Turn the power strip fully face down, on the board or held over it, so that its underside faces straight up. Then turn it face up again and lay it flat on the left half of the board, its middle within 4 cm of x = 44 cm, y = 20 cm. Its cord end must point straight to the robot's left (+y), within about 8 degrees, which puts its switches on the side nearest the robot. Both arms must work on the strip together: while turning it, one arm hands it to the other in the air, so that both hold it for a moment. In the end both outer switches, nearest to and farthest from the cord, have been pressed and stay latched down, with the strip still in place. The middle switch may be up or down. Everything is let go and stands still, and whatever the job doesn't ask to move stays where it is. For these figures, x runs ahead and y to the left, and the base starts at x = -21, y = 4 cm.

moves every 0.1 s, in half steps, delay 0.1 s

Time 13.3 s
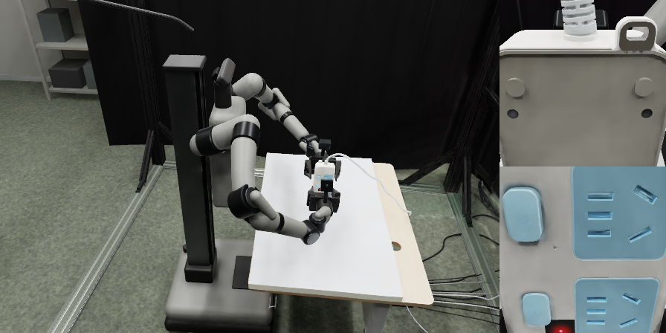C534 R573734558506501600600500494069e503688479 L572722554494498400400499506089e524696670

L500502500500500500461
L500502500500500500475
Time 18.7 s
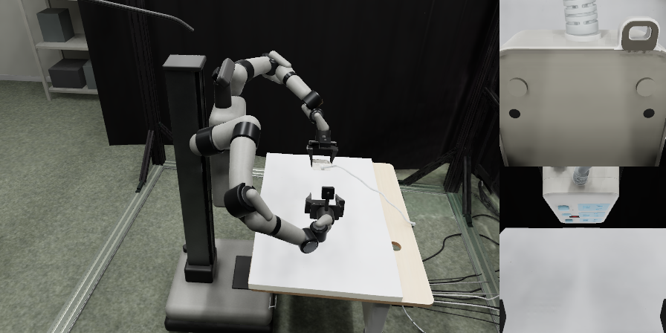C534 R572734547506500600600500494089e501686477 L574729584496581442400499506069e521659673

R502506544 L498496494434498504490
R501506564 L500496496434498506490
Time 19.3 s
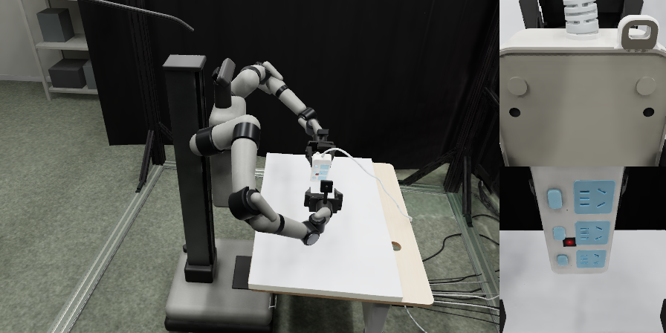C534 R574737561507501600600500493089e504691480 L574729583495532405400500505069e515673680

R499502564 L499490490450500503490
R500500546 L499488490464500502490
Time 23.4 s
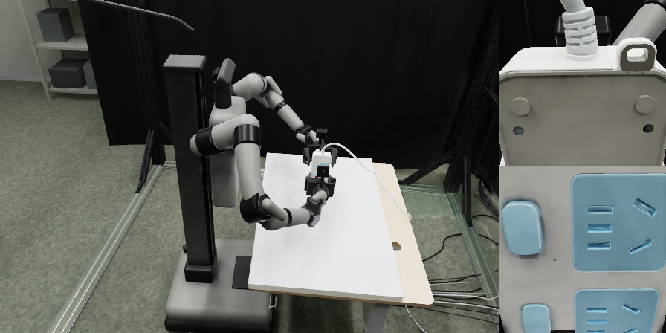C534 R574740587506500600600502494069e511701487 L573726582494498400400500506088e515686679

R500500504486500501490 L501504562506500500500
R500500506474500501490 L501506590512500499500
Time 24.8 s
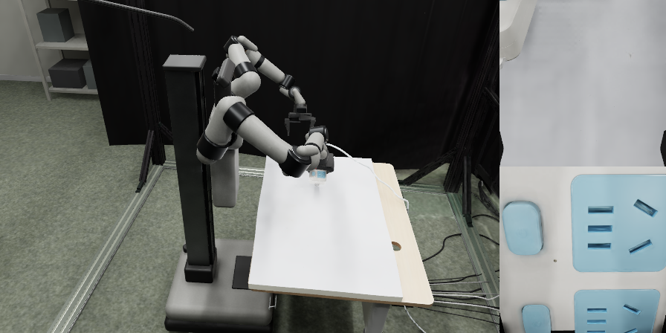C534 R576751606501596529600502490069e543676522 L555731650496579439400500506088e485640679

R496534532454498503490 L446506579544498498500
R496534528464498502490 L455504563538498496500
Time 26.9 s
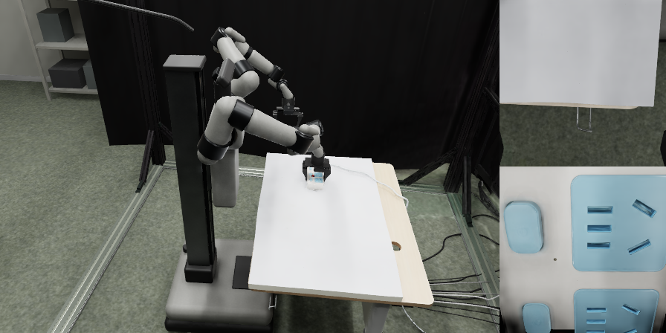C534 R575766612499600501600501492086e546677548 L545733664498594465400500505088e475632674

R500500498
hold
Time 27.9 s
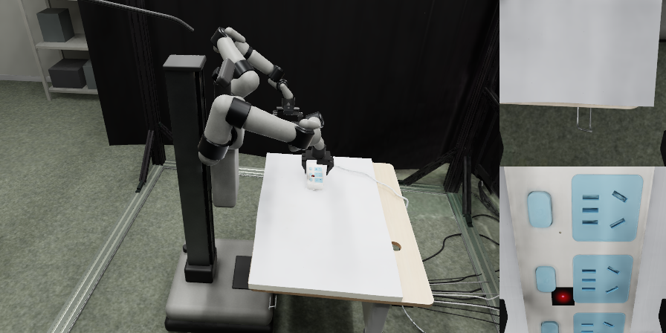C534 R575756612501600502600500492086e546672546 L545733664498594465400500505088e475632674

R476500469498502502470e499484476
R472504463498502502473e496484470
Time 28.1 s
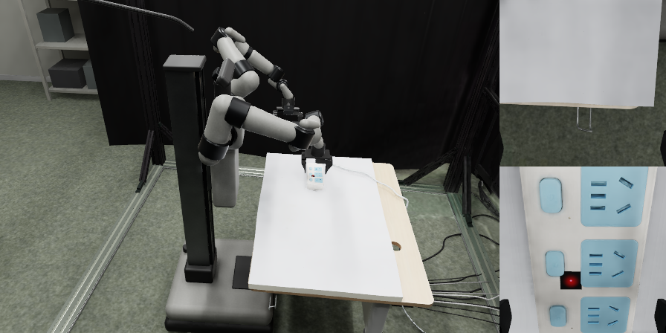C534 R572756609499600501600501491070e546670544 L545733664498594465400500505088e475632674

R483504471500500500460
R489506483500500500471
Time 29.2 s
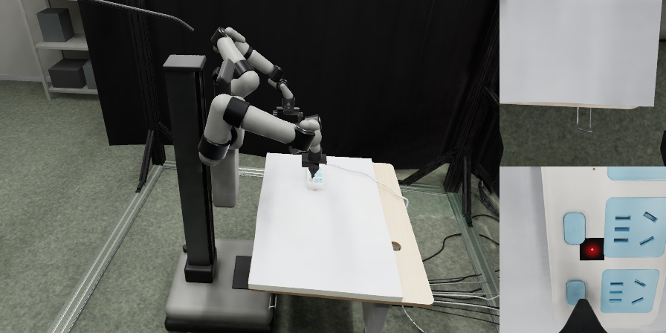C534 R570757605500600500600500492000e546670540 L545733664498594465400500505088e475632674

hold
hold
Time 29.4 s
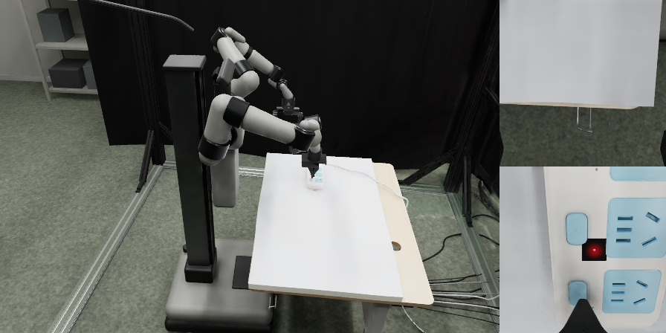C534 R570757605500600500600500492000e546670540 L545733664498594465400500505088e475632674

R498504500
R496508500
R498508500
R496510500
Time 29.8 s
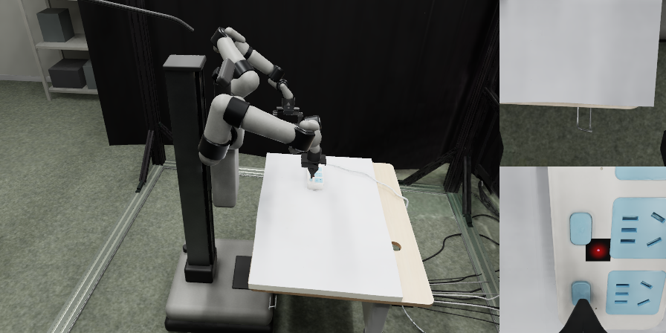C534 R570757605499600500600501492000e546670540 L545733664498594465400500505088e475632674

R498510500
R498510500e498490506
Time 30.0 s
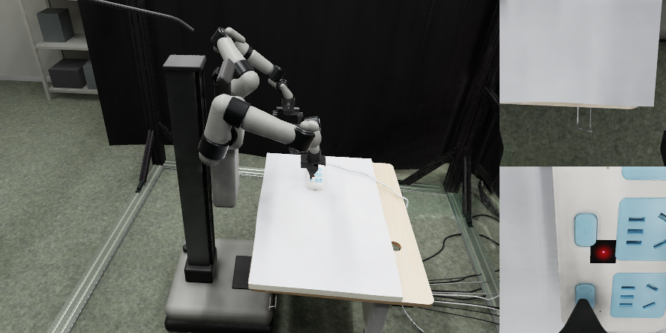C534 R569758605499600500600501492000e546670540 L545733664498594465400500505088e475632674

R500508502e498488508
R508506500
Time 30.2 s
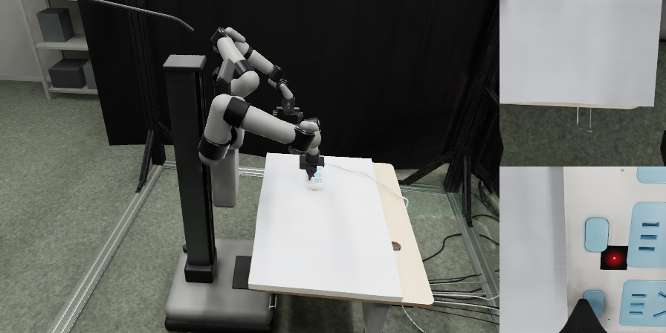C534 R568759605498600501600502492000e546670540 L545733664498594465400500505088e475632674

R508506500
R506508500
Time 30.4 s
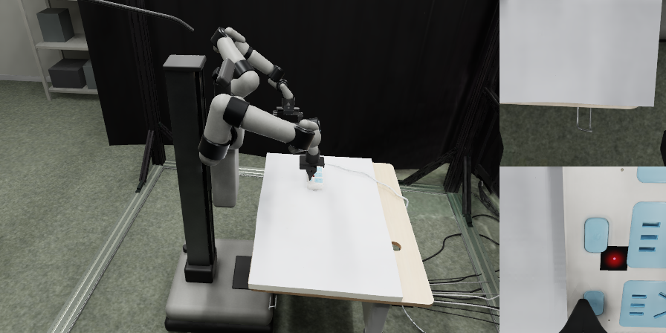C534 R568760605498600501600502492000e546670541 L545733664498594465400500505088e475632674

R506508500
R506510500
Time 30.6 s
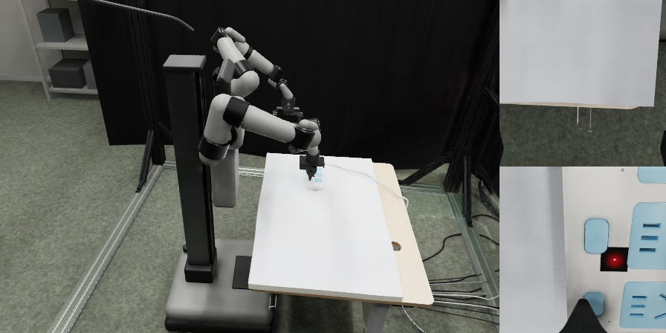C534 R568760605498600501600502492000e546670541 L545733664498594465400500505088e475632674

R500500500500500500500
hold
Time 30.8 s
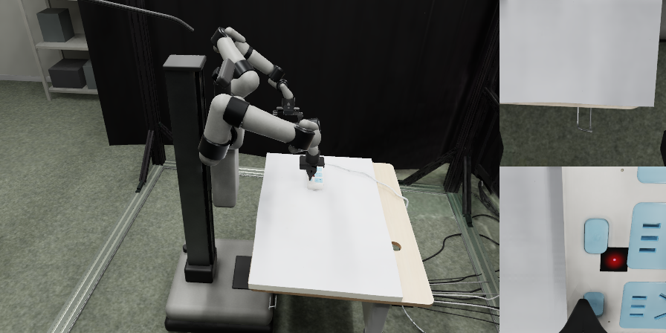C534 R568760605498600501600502492000e546670541 L545733664498594465400500505088e475632674

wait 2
R504490500
R502476500
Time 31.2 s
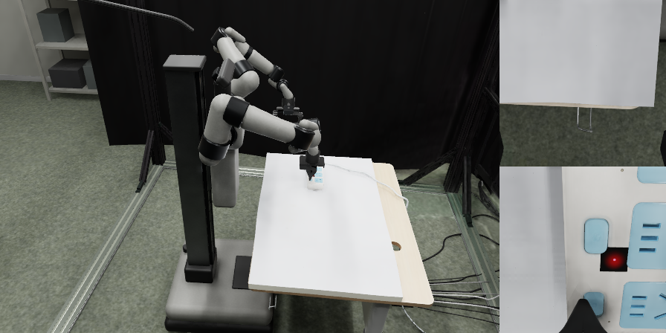C534 R568760605498600501600502492000e546669541 L545733664498594465400500505088e475632674

R506474532
R511478564
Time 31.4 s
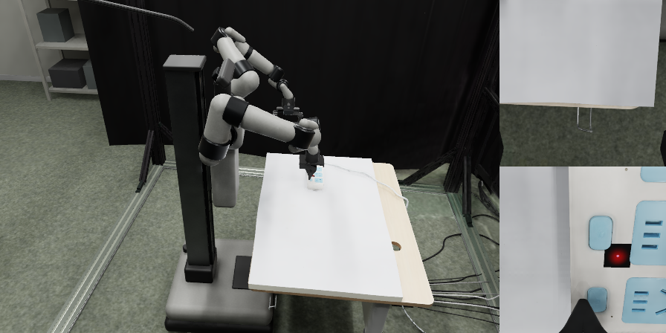C534 R568758606498600501600502492000e546669543 L545733664498594465400500505088e475632674

R509488588
R507494596
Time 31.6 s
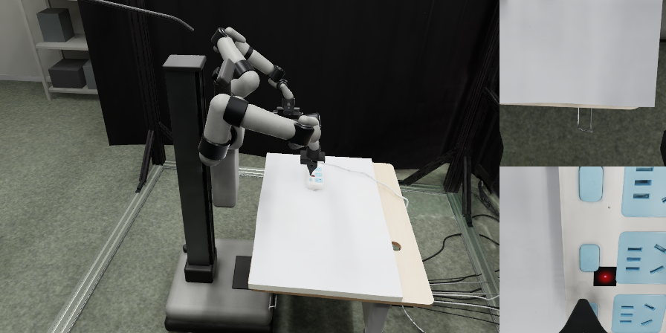C534 R570756614498600501600502492000e545669549 L545733664498594465400500505088e475632674

R504502576e486496581
R501504554e485494561
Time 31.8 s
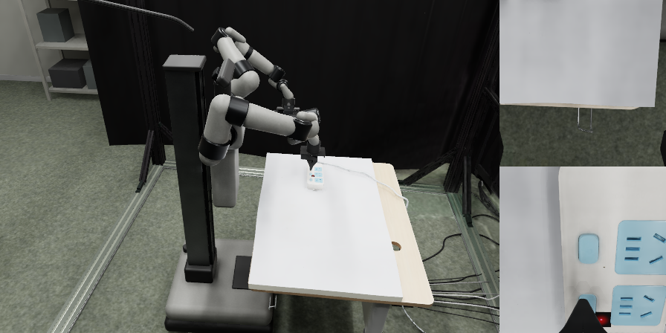C534 R570756622498600501600502491000e544669557 L545733664498594465400500505088e475632674

R499502526
R503498510
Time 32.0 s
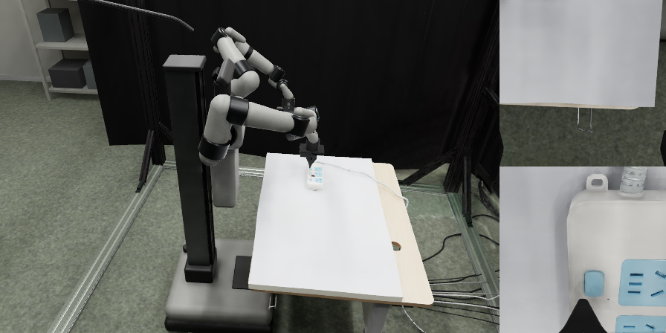C534 R570757625498600501600502492000e543669561 L545733664498594465400500505088e475632674

R504498502
R504498502
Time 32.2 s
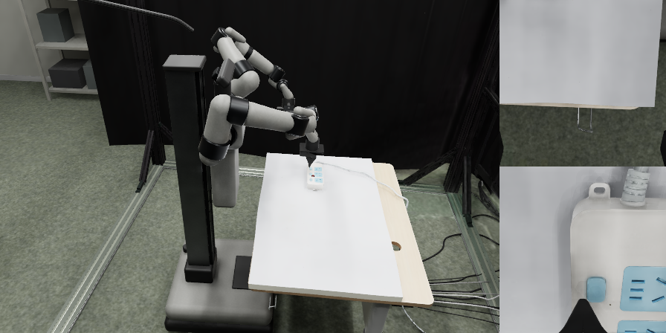C534 R570757626498600501600502492000e543669561 L545733664498594465400500505088e475632674

R504498502
R504498502
R504498500
hold
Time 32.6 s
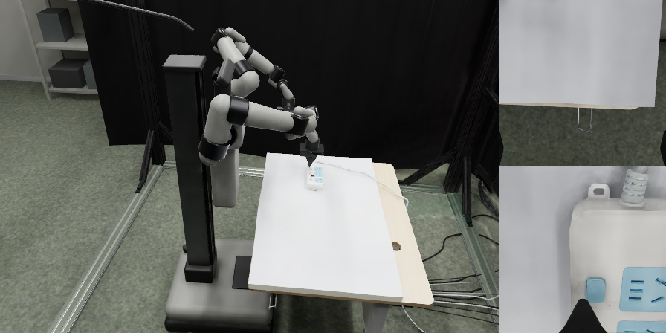C534 R570757626498600501600502492000e543668561 L545733664498594465400500505088e475632674

hold
R504504500
R506508500
R506508502
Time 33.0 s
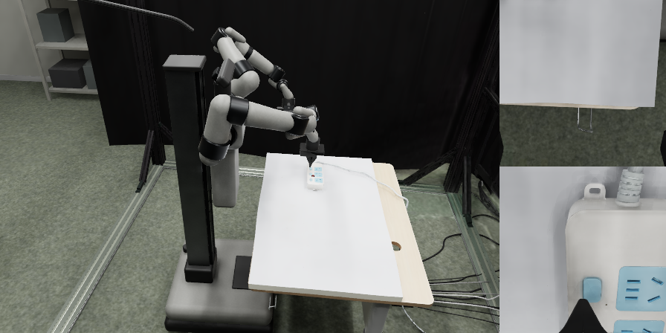C534 R571757625499600501600502492000e543668562 L545733664498594465400500505088e475632674

R504510502
R504510504
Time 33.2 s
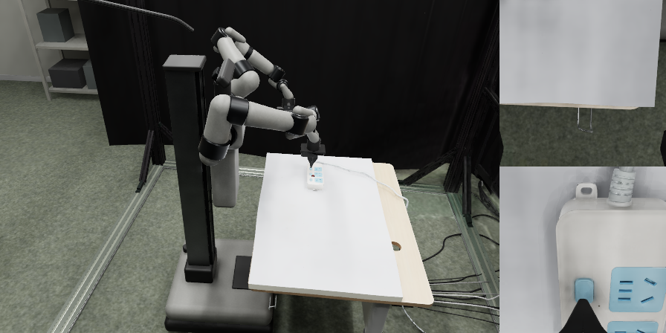C534 R572757625499600500600501492000e543669562 L545733664498594465400500505088e475632674

R502512504
R498512504
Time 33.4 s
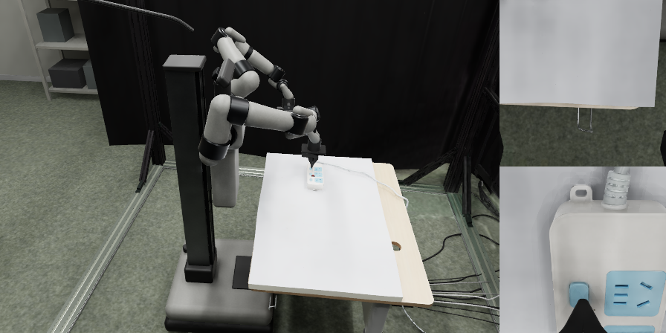C534 R572758626499600500600501491000e543669563 L545733664498594465400500505088e475632674

R496512502
R496510502
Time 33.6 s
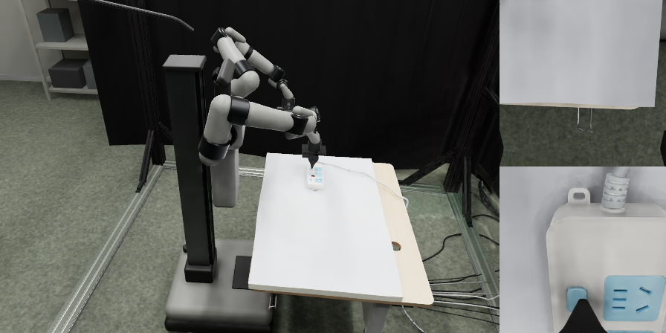C534 R572759626499600500600501492000e543669563 L545733664498594465400500505088e475632674

R498510500
R498512500
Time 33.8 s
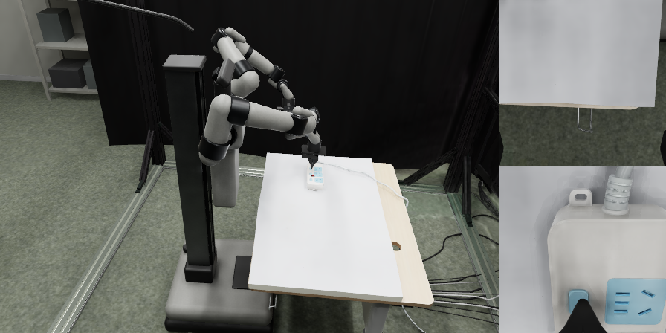C534 R572759626499600500600501492000e543670563 L545733664498594465400500505088e475632674

R498512500
R498512500
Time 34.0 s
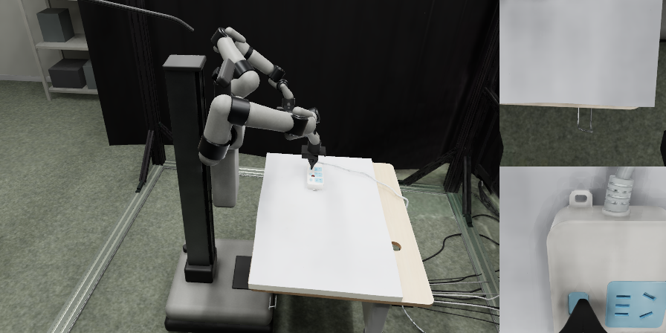C534 R572760626499600500600501492000e543670563 L545733664498594465400500505088e475632674

R500500500
hold
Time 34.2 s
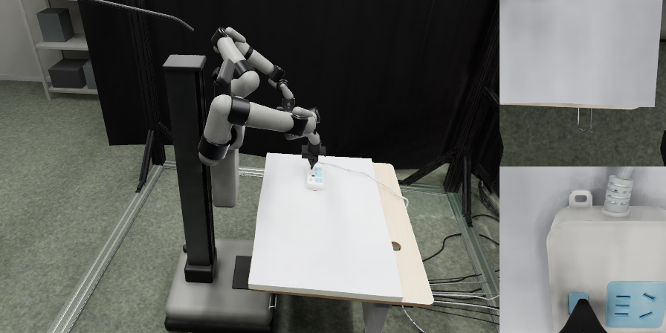C534 R572760626499600500600501491000e542670563 L545733664498594465400500505088e475632674

hold
hold
R498482502
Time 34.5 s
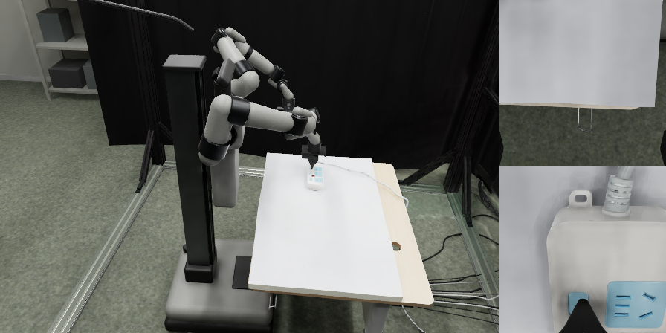C534 R572760626499600500600501492000e542670563 L545733664498594465400500505088e475632674

R498462500
R508434494500500498540
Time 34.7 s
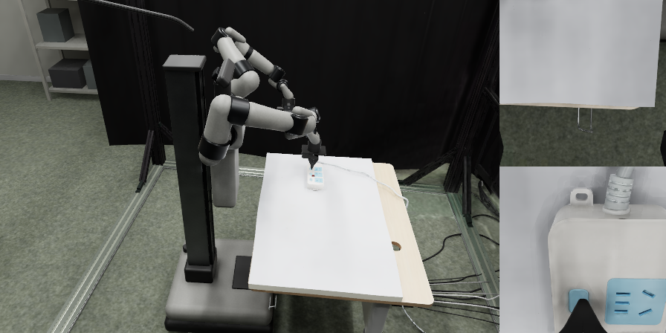C534 R572757626499600501600501492000e542667563 L545733664498594465400500505088e475632674

R511418483498502500540
R519412477498502500540
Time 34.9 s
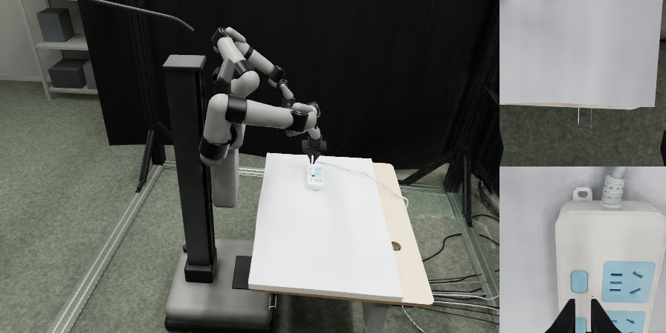C534 R573749626499600501600501493029e542662561 L545733664498594465400500505088e475632674

R519412477498502500540
R511446483498502498540
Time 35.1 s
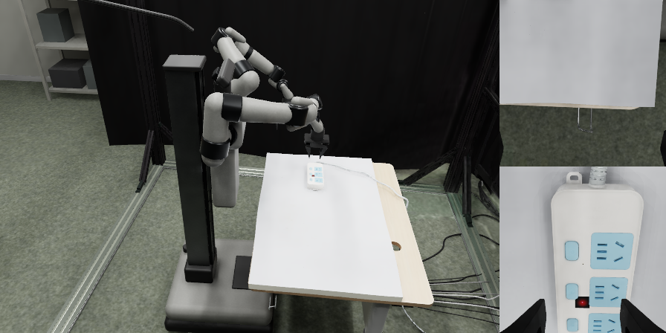C534 R575740624498600501600502492056e541657560 L545733664498594465400500505088e475632674

R506480492498502498533
R496502496498500502517
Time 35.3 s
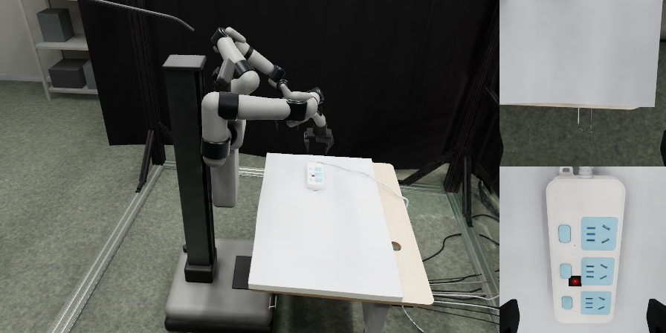C534 R576737624499600501600501492084e541654559 L545733664498594465400500505088e475632674

R498502496498500502506
R498502496
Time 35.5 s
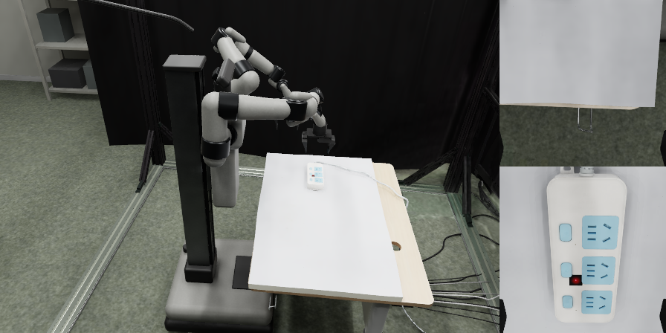C534 R575737623498600501600502492089e541654559 L545733664498594465400500505088e475632674

hold
hold
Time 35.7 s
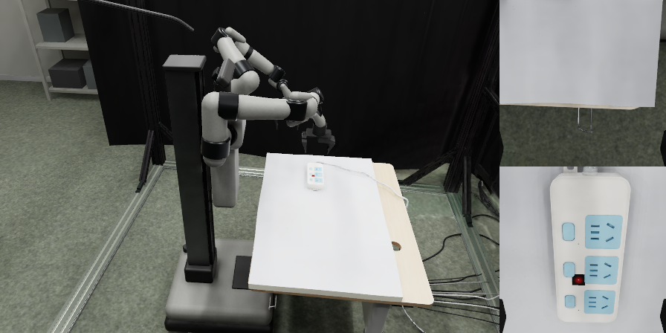C534 R575737623498600501600502492089e541654559 L545733664498594465400500505088e475632674

hold
hold
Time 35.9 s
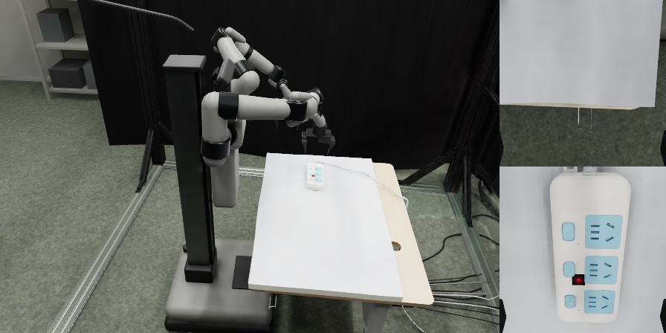C534 R575738623498600501600502492089e541654559 L545733664498594465400500505088e475632674

hold
hold
